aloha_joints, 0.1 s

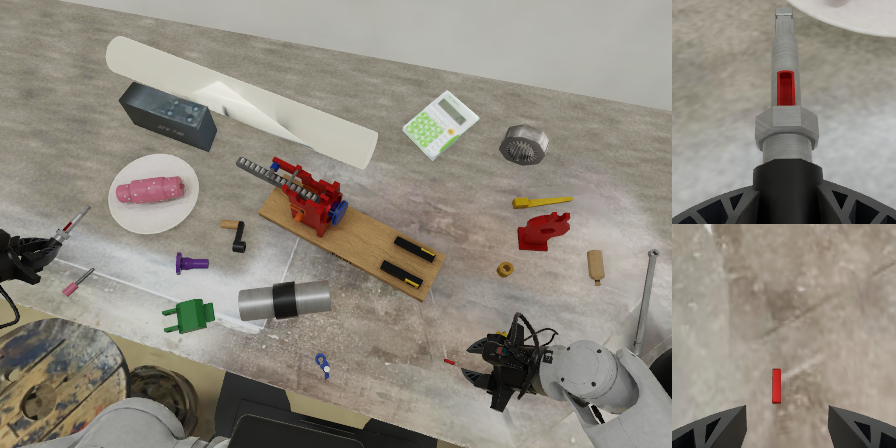R joints -64 20 43 -127 45 12 50, 261 -256 67, 8 50 -86, 99 -15 1, 35. L joints -41 30 34 -71 -31 16 -66, 297 629 43, 67 -23 -70, -33 -95 -1, 26. Camera 105 -29 965, 38 9 -92, 23 -97 0
[-0.721, 0.521, 0.600, -1.234, -0.545, 0.279, -1.156, 0.29, -1.118, 0.352, 0.748, -2.219, 0.787, 0.204, 0.875, 0.39]

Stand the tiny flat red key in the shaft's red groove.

[-0.721, 0.521, 0.600, -1.234, -0.545, 0.279, -1.156, 0.00, -1.121, 0.357, 0.743, -2.219, 0.789, 0.207, 0.876, 0.40]
